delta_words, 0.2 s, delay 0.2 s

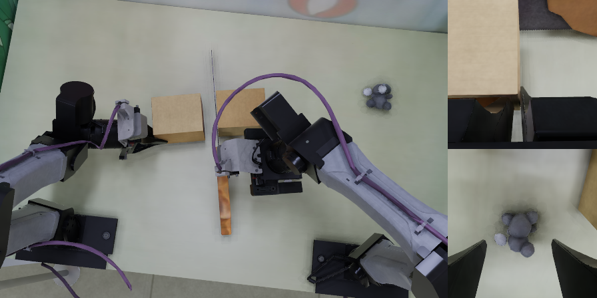R 104 902 148, -32 95 -3, -9 0 100, 73. L -128 933 212, 95 31 7, 9 -3 -100, 6. Camera 978, 0 98 20, 100 0 0

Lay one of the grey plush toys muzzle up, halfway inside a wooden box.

R left 6 down 19 tipnear 1 open 1 L right 13 down 9 away 12 cw 2 tipright 1 close 6
